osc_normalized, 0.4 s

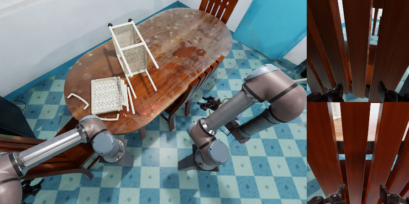R 455 -326 -40, 59 63 -50, 73 -68 -1, 64. L -203 834 -161, 80 -24 -55, -27 -96 2, 63. Camera -146 44 1021, 46 2 -89, 7 -100 2

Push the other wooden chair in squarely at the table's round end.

[0.000, 0.000, 0.000, 0.000, 0.000, 0.000, -0.44, 0.186, 0.244, 0.176, 0.011, 0.002, -0.134, -0.44]
